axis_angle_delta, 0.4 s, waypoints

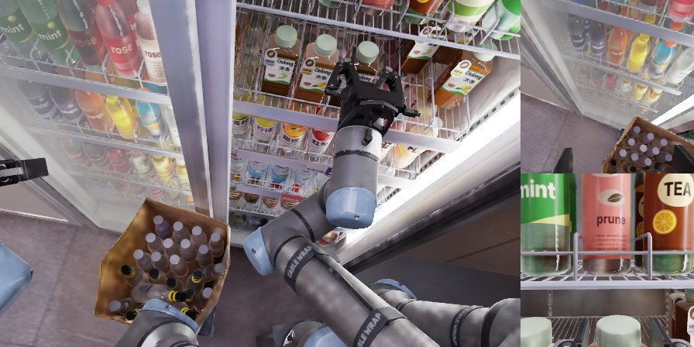R 504 -352 176, 92 -38 6, -38 -93 0, 55. L 379 278 139, 49 -1 -87, 1 -100 1, 88. Camera 85 -12 695, 38 -16 -91, -19 -98 9

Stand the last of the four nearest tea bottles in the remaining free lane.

right position: -3.0 -0.3 0.1; rotation: -0.47 -0.63 -0.62 1.4; gripper: 5.5
left gripper: 8.8
